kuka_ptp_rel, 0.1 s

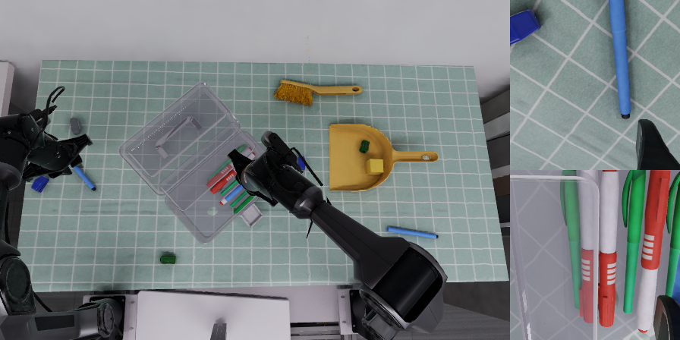R joints 44 107 -78 0 54 92, 290 -23 96, 11 12 -99, -73 -66 -16, 10. L joints 11 100 -70 1 64 -23, 322 371 102, -2 1 -100, 57 -82 -2, 20. Camera 147 12 868, 21 -6 -98, -1 -100 6

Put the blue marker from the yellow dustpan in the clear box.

R: GRIP(0.0)
L: PTP_REL {A1 0.64, A2 0.38, A3 0.21, A4 -0.08, A5 -0.72, A6 0.01}
L: GRIP(19.5)
